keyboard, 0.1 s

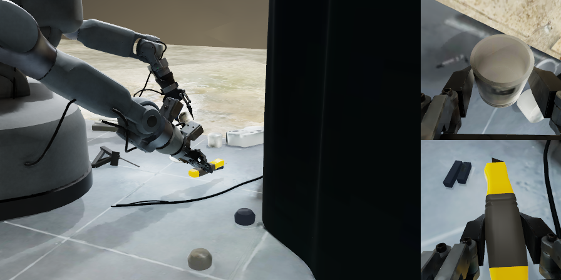R -14 463 1106, 51 67 54, 73 0 -68, 34. L -90 453 1555, 44 90 -6, 90 -43 7, 50. Camera 530, 0 32 95, 100 0 0

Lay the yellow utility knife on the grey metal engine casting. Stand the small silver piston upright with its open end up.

R> d4 r12 w10 x14 L> r1 s2 i3 e2 x14
